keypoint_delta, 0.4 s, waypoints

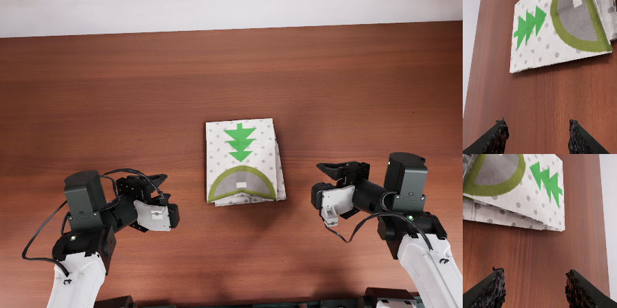R 179 776 261, -62 55 56, -3 -73 69, 39. L -155 783 240, 57 56 60, 4 71 -70, 40. Camera 895, -1 93 37, 100 1 0

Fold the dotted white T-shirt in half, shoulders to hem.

R502496500496501498495493502 L499492503502501500502492504
